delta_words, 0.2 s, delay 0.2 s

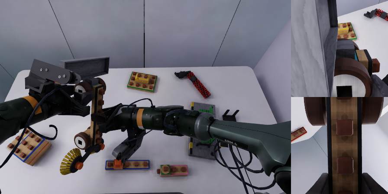R -133 475 250, -91 34 24, -41 -58 -71, 31. L -170 399 278, 41 58 70, 89 -12 -43, 51. Camera 704, 0 83 55, 100 0 0

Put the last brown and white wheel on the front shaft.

R left 12 up 25 near 20 tipaway 2 ccw 5 tipleft 4 close 31 L right 1 down 13 away 3 tipnear 1 close 41
